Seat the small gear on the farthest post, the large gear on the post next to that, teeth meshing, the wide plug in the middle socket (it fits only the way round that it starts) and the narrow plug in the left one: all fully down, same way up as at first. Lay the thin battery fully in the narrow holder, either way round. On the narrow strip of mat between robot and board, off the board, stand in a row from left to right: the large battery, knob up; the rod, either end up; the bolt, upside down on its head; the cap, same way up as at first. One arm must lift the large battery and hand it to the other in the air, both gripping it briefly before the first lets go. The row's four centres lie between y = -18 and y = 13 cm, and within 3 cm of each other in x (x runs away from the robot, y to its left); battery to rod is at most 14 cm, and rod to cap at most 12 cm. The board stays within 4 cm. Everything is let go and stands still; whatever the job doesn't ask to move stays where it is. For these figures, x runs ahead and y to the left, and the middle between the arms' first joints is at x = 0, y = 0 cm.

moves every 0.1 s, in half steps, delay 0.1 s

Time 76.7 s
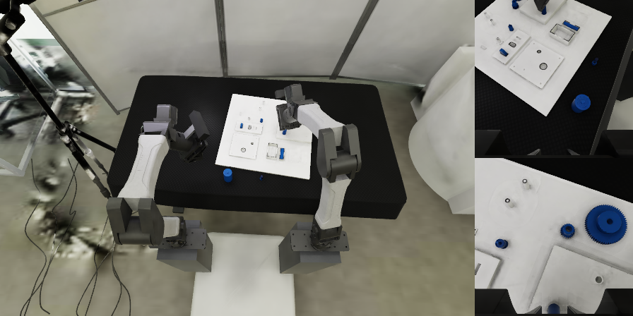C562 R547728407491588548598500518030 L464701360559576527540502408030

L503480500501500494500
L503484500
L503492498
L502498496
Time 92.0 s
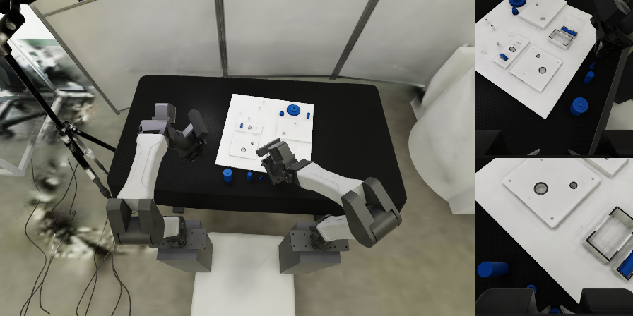C562 R529734353471584545584500554009 L465699360561574528540501408030

R504506499
R506504498
R505504496
R506504495
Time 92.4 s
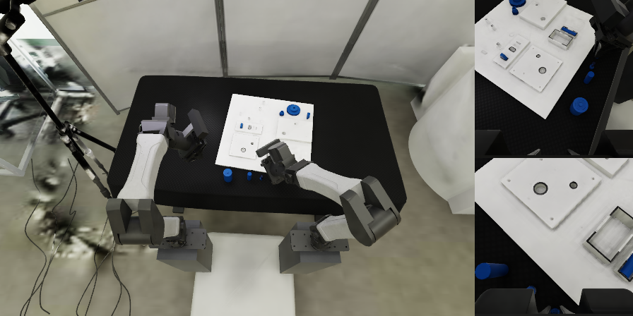C562 R529734354471584546584500554009 L465699360561574528540501408030

R505504496
hold
hold
hold
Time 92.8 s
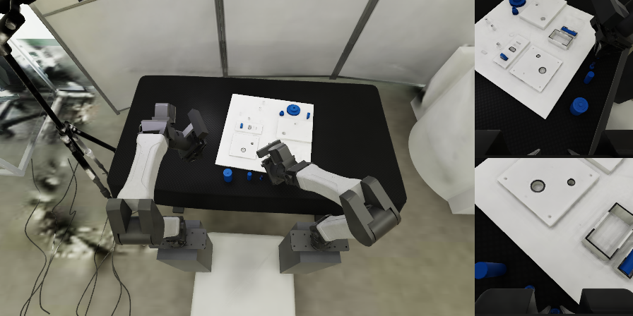C562 R530735353472584547585500552009 L465699360561574528540501408030

hold
hold
hold
R502498499499498498519
R502498499500498500519
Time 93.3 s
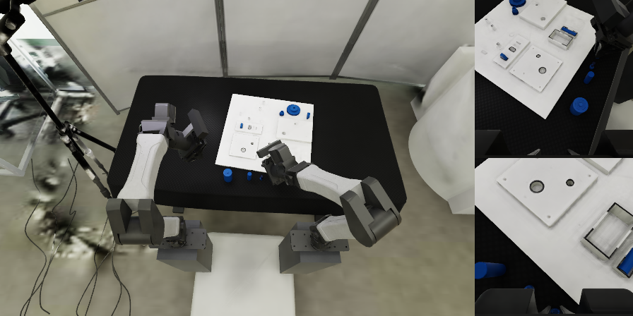C562 R530735353472584547586499552010 L465699360561574528540501408030

R502498499500498500518
hold
hold
hold
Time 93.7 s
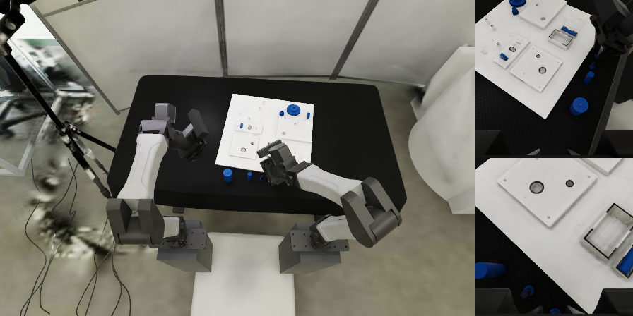C562 R530734353472584547585499552028 L465699360561574528540501408030

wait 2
R500496497
R500492497
R503478493
R505464489
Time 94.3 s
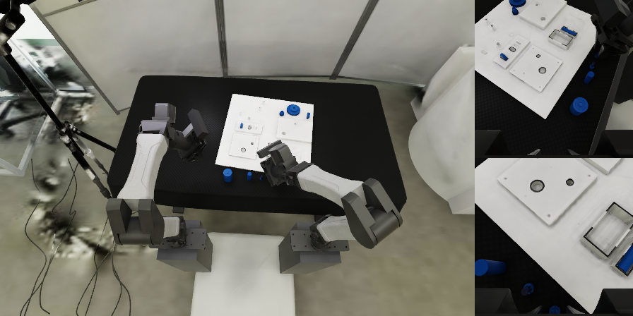C562 R530734353472584547585499552028 L465699360561574528540501408030

R511450505501504502500
R515442524504508502500
R518446566507512503500
R523456597508516504500
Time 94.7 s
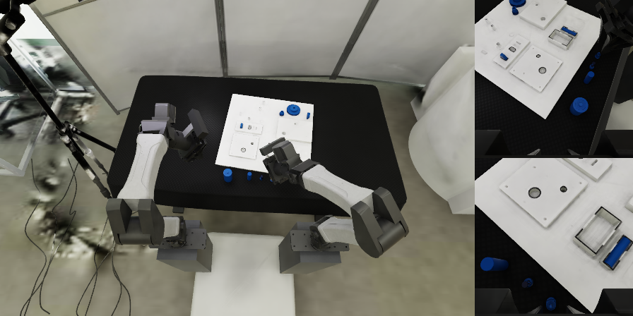C562 R533726355473582550587499549028 L465699360561574528540501408030

R527472633511520505500
R528486652514522505500
R527488671517522507500
R523482683523522508500
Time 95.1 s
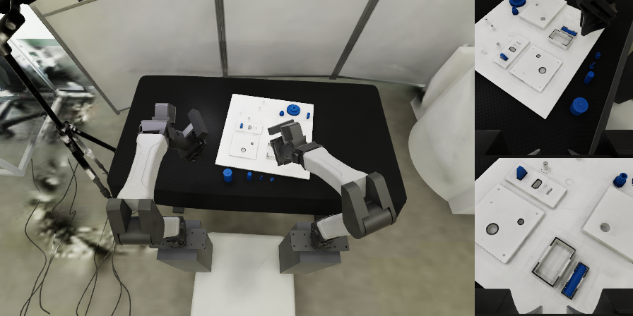C562 R540725375481582555593498536028 L465699360561574528540501408030

R520474692527522510500
R520472692530524511500
R522476681527522510500
R524482670524524510500
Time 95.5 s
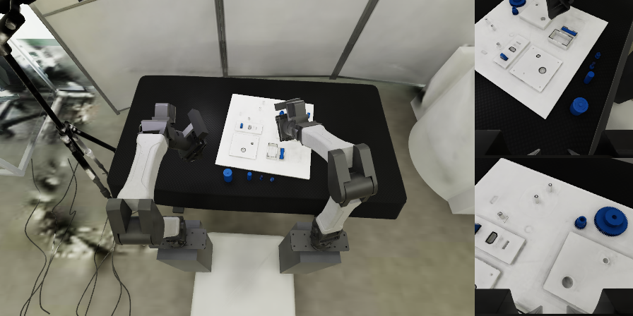C562 R545722402486575565597497524028 L465699360561574528540501408030

R520488641519520509500
R516492614513516508500
R509496575509510506500
R506500550505508504500
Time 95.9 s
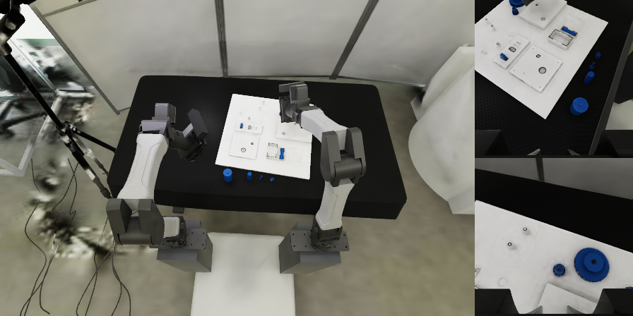C562 R548720421489569571599499517028 L465699360561574528540501408030

R502506526502506503500
R500510520
R502512516
R501512514
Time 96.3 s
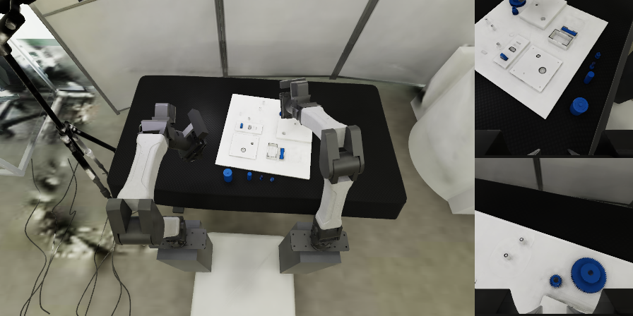C562 R548720422489569572599499517028 L465699360561574528540501408030

R501512514
R501512514
R502510513
R501502512
R503496510
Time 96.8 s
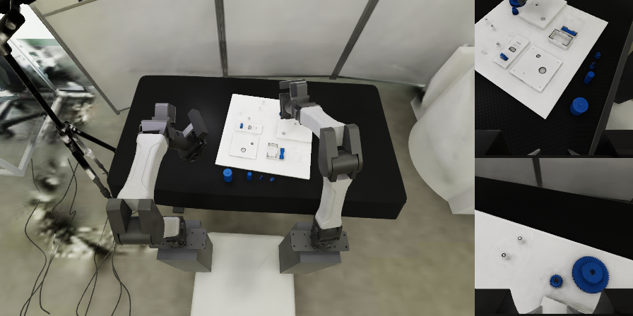C562 R548722423489570571599500515028 L465699360561574528540501408030

R501492509
R502494506
hold
hold
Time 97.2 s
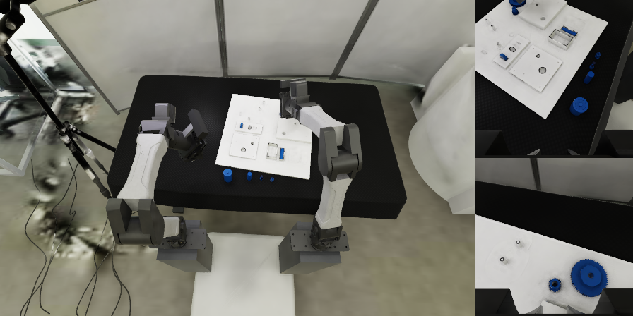C562 R548721424490568572599500514028 L465699360561574528540501408030

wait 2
R500504503
R499508506
R498516514
R498524521
R497532527
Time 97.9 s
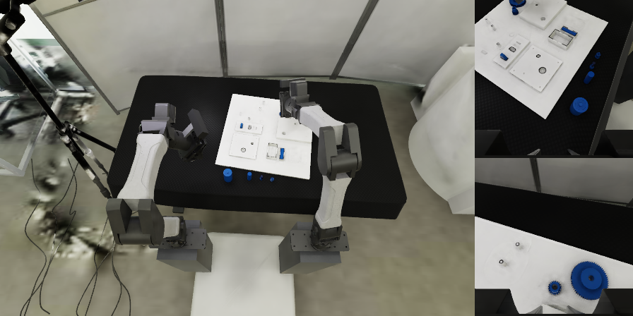C562 R548723426490568572599500514028 L465699360561574528540501408030

R497536530
R495532528
R494528526
R496520522
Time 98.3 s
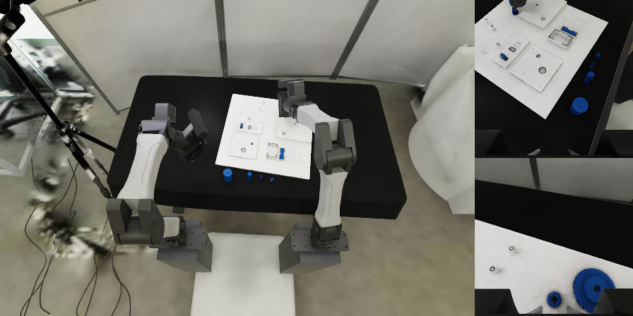C562 R547728430490569572599500514028 L465699360561574528540501408030

R497516520
R496512515
R498512511
R497510507
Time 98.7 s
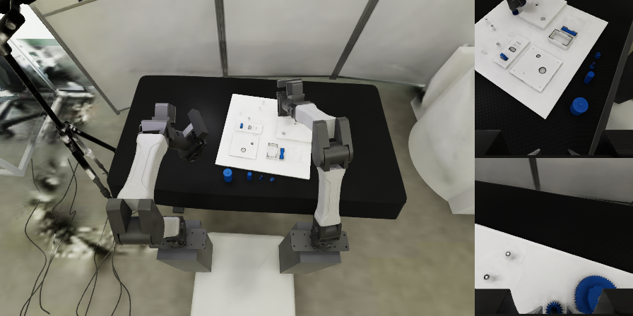C562 R547730433490568572599500514028 L465699360561574528540501408030

R498510504
R498508501
R498506501
R498506501
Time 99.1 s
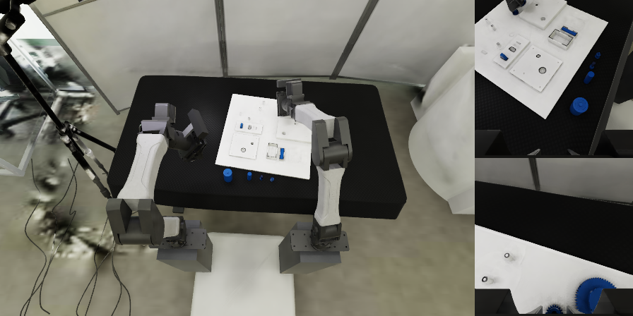C562 R547731434490568572599500514028 L465699360561574528540501408030

R500506500
R499506498
R499504498
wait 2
R499502498500498500472
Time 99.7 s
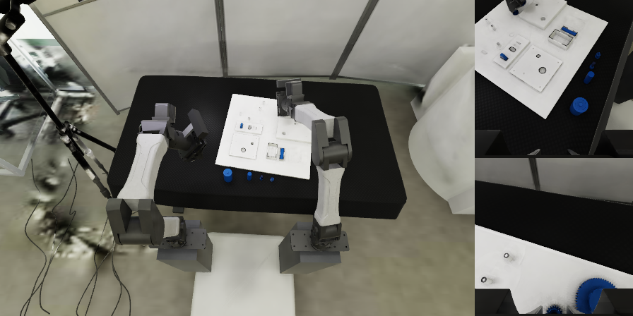C562 R547731434490568572599500514028 L465699360561574528540501408030

R499502498500498500472
R499502498500498500486
R499502498500500500489
R499502498499500498489
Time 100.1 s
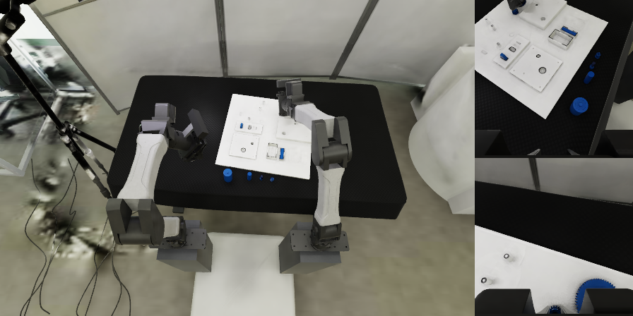C562 R547731434490568573599500514012 L465699360561574528540501408030

R500502497497500500489
R500498497
R502492499
R496472501506500501490
R491454501511500502490
R474432512521496502490
R459408522531492505490
R434394538531486505490
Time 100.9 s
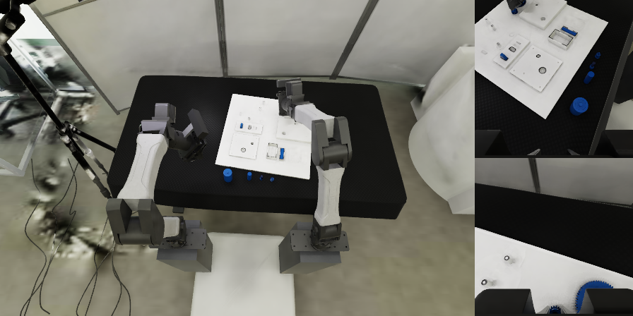C562 R546730435489566575599500515012 L465699360561574528540501408030

R413388553531482505490
R408404561525482504490
R414440559517486503490
R440504533500492500490
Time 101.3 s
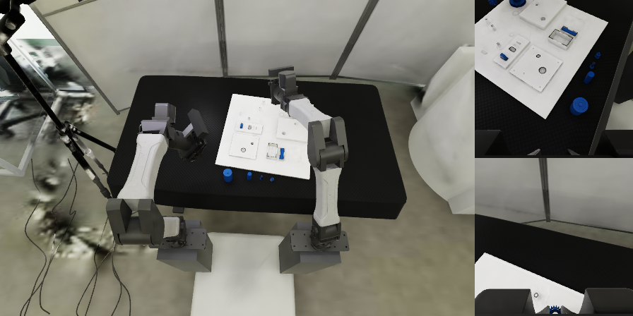C562 R533712446481550584598500522012 L465699360561574528540501408030

R461552511490496497490
R483564493485498496490
R490550490489498498490
R493530493494500499490
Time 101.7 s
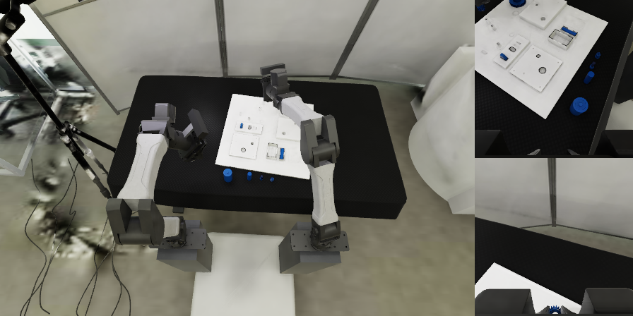C562 R528720448480554582597500524012 L465699360561574528540501408030

R491520494
R491522494
R491528494
R493530493
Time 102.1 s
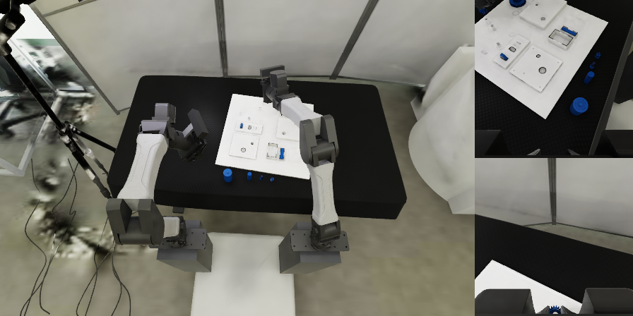C562 R528721448480553582597500524012 L465699360561574528540501408030

R493528493
R493520493
R493514493
R493512493
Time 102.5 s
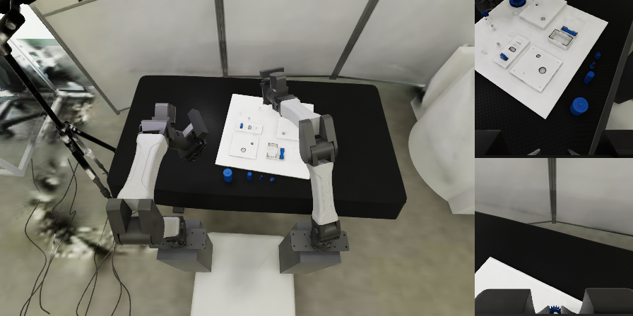C562 R528723448480554582597500524012 L465699360561574528540501408030

R493512493
R493510493
R495506496
R499504498
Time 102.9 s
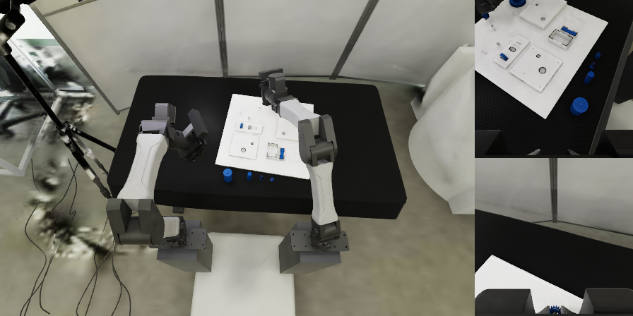C562 R527724447479554581597500525012 L465699360561574528540501408030

hold
R504504499
hold
hold
hold
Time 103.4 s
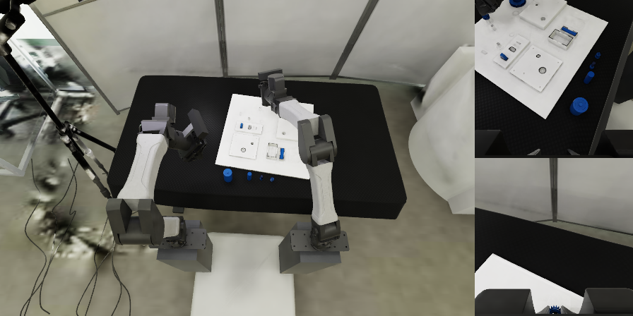C562 R527725447479555581597500525012 L465699360561574528540501408030

R501500502
R500502500
R504508499
R510512500
R510514500
R507512500
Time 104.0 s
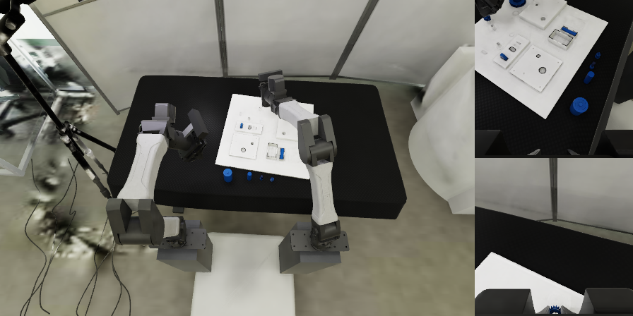C562 R527727447480555581597500525012 L465699360561574528540501408030

R506506501
R504508499
R504508499
R504508499
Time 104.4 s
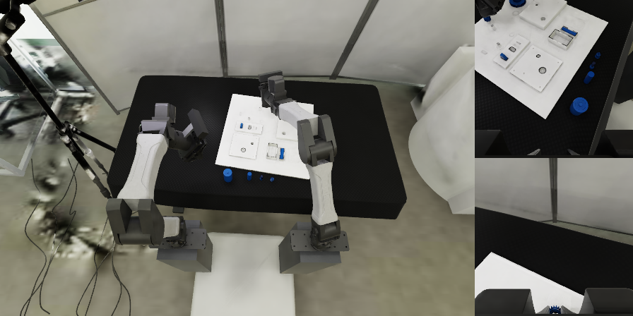C562 R527727447479554582597500525012 L465699360561574528540501408030

R506508501
R504508502
R504508502
R502508503
R501508504
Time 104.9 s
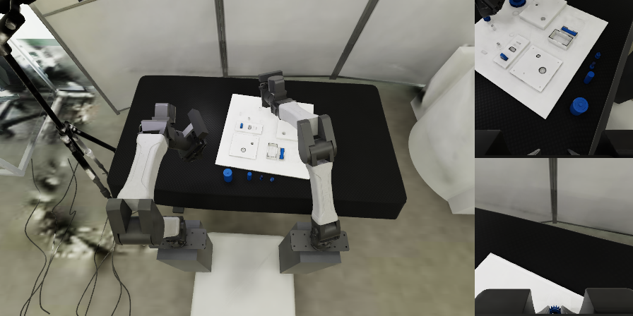C562 R527727447479553582597500524012 L465699360561574528540501408030

R502508506
R501508504
R502506503
hold
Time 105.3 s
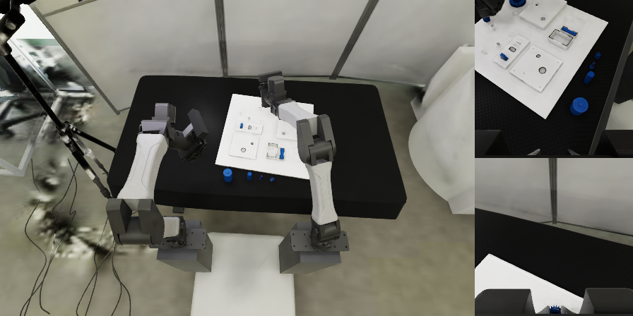C562 R527728448479553582597500524012 L465699360561574528540501408030

hold
hold
R502496499
hold
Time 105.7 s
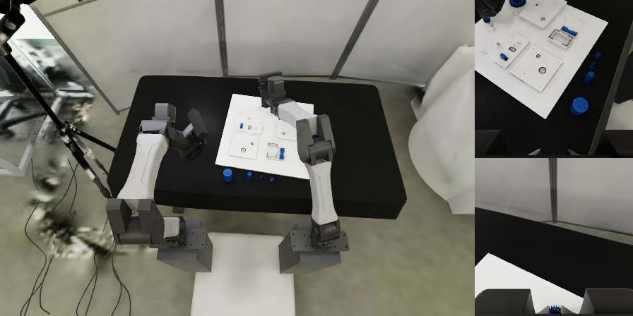C562 R527728448480554582597500524012 L465699360561574528540501408030

R503496500
R503498500
hold
hold
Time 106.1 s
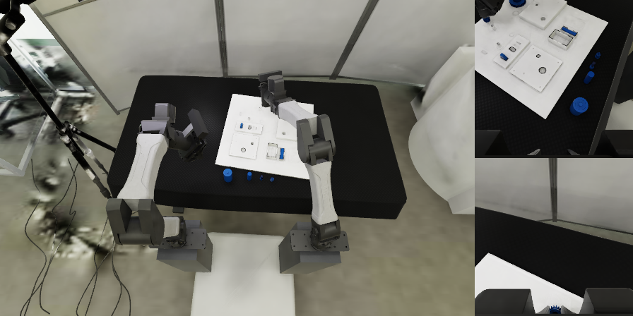C562 R527728448479554581597500525012 L465699360561574528540501408030

R502502499
R502504499497500500490
R502508499
R500512497
R500514497494500499490
R500516497493500497490
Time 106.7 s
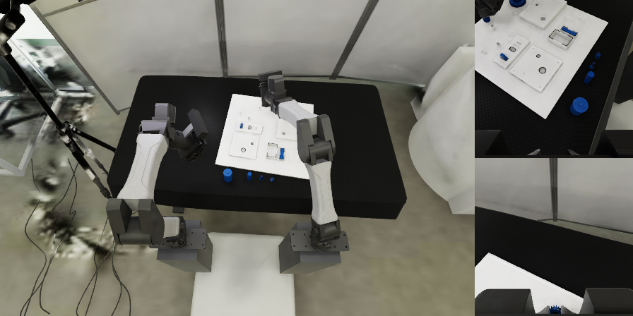C562 R527728448479555581597500525012 L465699360561574528540501408030

R500518497490500497490
R500516497488500497490
R500512497488500497490
R499512496488500497490
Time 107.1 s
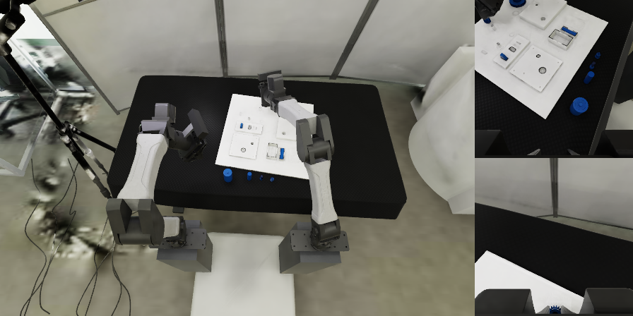C562 R527729449480559578597500525012 L465699360561574528540501408030

R499512496488500497490
R499512496488500497490
R499512496486500495490
R499510496488500497490
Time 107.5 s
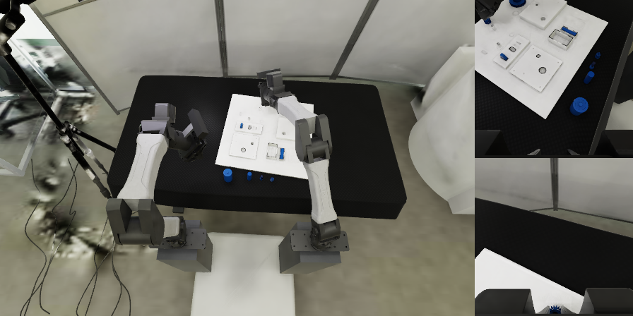C562 R527730449480563575597500525012 L465699360561574528540501408030

R499508498488500497490
R499506498490500497490
R497506500493500497490
R498504501
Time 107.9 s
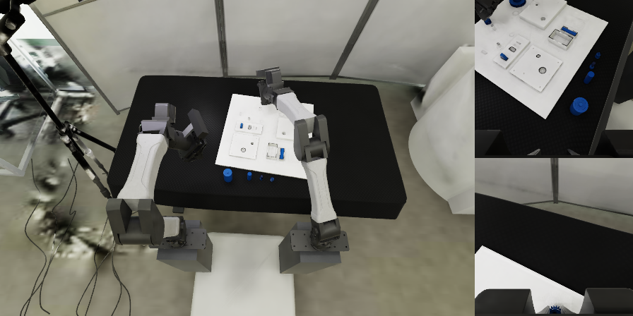C562 R527731449481567571597500525012 L465699360561574528540501408030

hold
hold
hold
hold
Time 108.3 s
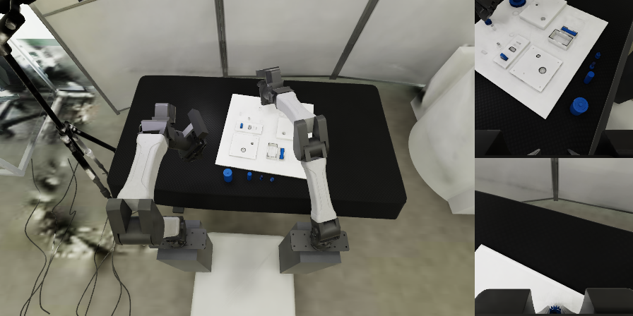C562 R527731449481568571597501525012 L465699360561574528540501408030

R498500501500500500535
R498500501500500500535
R498500501500500500531
R498498501500500500510
R498496501
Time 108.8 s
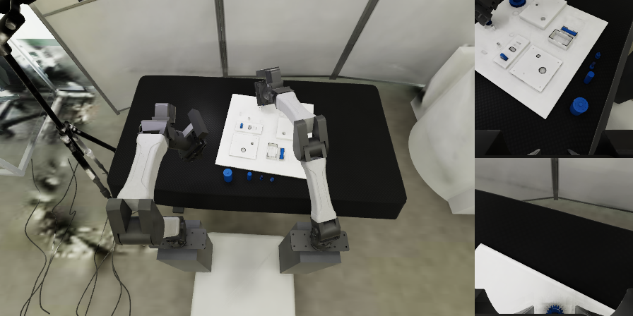C562 R527732449481569570597501525047 L465699360561574528540501408030

R498496501
R498496501
hold
R500492497
R502490496
R507480485
R509468479
R531454465499506498500
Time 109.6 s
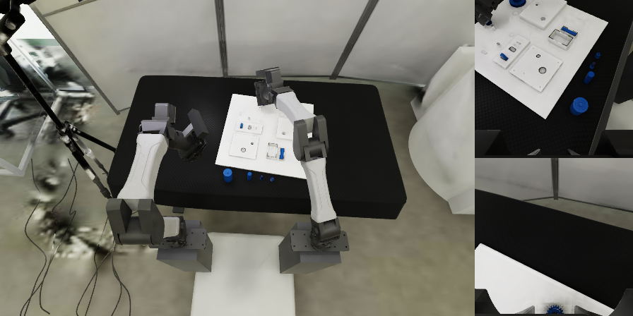C562 R527734448482570569597501525047 L465699360561574528540501408030

R552428460500510500500
R593414451499518498500
R625418447497524500500
R641432445496528498500
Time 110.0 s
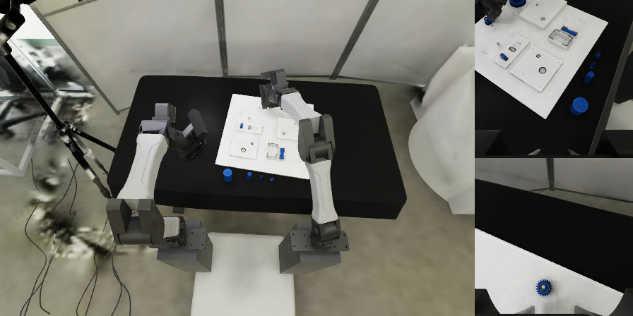C562 R537728441487573567598500519047 L465699360561574528540501408030

R641446443493528497500
R609458449494522499500
R576464452496514501500
R541468465
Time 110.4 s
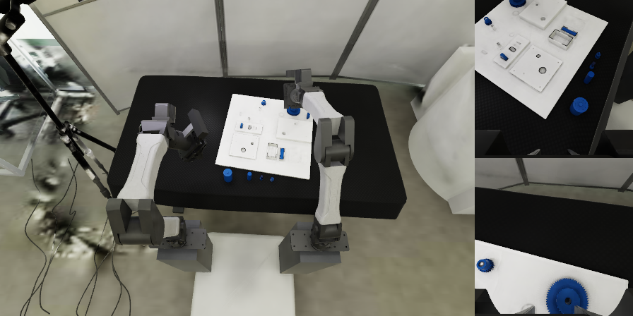C562 R560724434498576564600499504047 L465699360561574528540501408030

R516468474
R501468484
R496466488
R496466491506496501500
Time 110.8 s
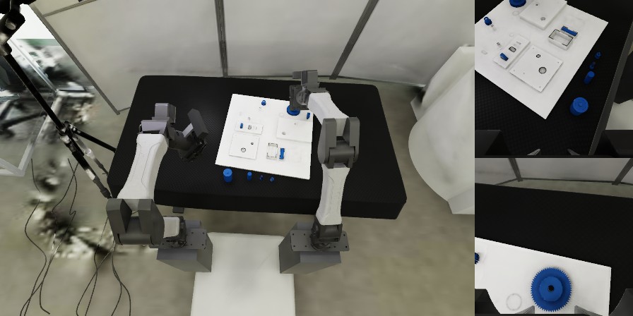C562 R562725432499577563600499503047 L465699360561574528540501408030

R496466491506496501500
R496466491506498501500
R496466491506498501500
R496468495506498501500
R499476498
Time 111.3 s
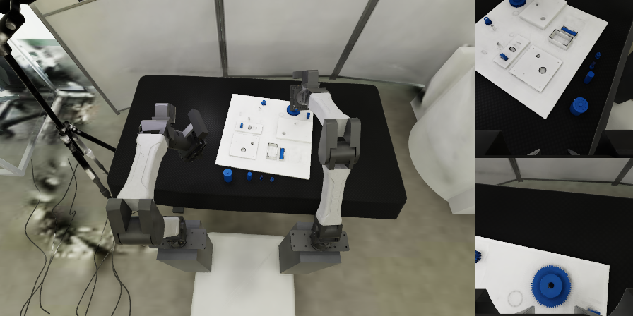C562 R562721431499576565600499503047 L465699360561574528540501408030

R499492498
R498506497
R498512497
R497508500
